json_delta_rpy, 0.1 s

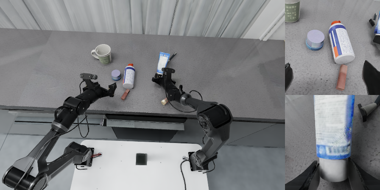R 450 -93 32, 84 29 -45, 12 -92 -36, 34. L 289 186 156, 79 -28 -55, -20 -96 20, 88. Camera -109 8 795, 48 0 -88, 3 -100 2

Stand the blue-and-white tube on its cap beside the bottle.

{"right": {"position": {"x": -3.0, "y": 3.6, "z": 0.5}, "rotation": {"roll": -2.2, "pitch": -1.4, "yaw": 0.4}, "grip": 0.00}, "left": {"position": {"x": 9.9, "y": -11.3, "z": 4.2}, "rotation": {"roll": -0.2, "pitch": 2.0, "yaw": -0.6}, "grip": 0.88}}
